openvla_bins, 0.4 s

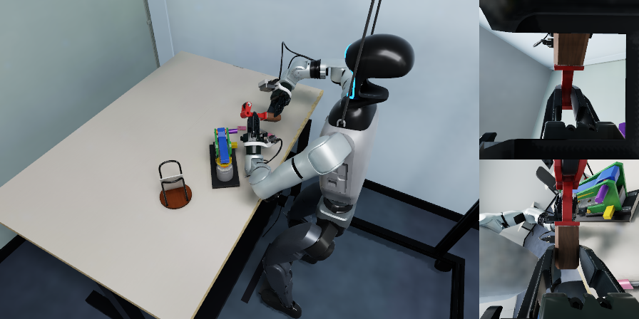R 112 -150 1102, -40 84 -35, -49 13 86, 34. L 45 -146 1064, 0 -100 9, -47 8 88, 14. Camera 843, 1 -69 -73

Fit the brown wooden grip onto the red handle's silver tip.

129 128 129 129 128 129 0 129 128 128 128 128 128 0
